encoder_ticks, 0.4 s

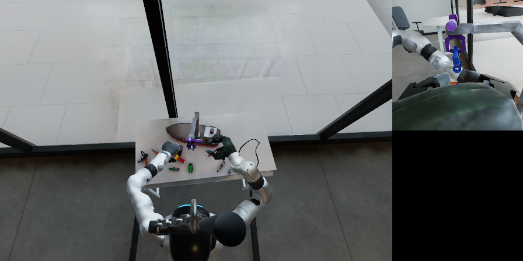R joints -55 -61 8 -20 89 72 -33, 312 -73 310, 10 98 -19, 99 -11 -7, 20, tips -29 72 131, -24 93 129, -57 44 58. L joints -72 43 -96 25 -16 9 9, 347 77 64, -25 -31 -92, 83 -56 -4, 27, tips 23 59 122, 23 90 125, 50 34 46. Camera 26 -8 1100, 42 -2 -91, -2 -100 1
1418,1356,2134,1821,3065,2871,1672,20,-29,72,131,-24,93,129,-57,44,58,1230,2543,958,2329,1865,2147,2155,27,23,59,122,23,90,125,50,34,46

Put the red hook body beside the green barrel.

1415,1339,2152,1821,3074,2851,1672,26,-28,73,131,-24,93,128,-57,44,58,1256,2489,976,2406,1839,2139,2151,34,23,60,121,23,90,125,50,34,46
